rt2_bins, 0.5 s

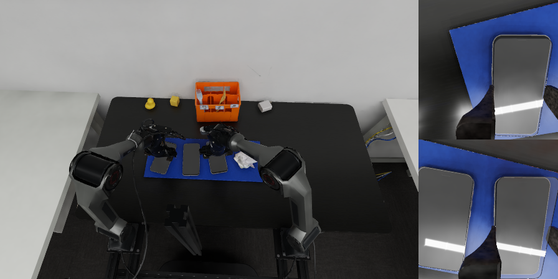R 319 -21 32, 15 3 -99, 20 -98 0, 68. L 309 205 27, 14 -3 -99, -24 -97 0, 68. Camera -112 -9 921, 49 2 -87, 3 -100 0

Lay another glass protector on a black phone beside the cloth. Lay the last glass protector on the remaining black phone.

0 128 128 128 128 128 128 93 128 128 127 128 128 128 93
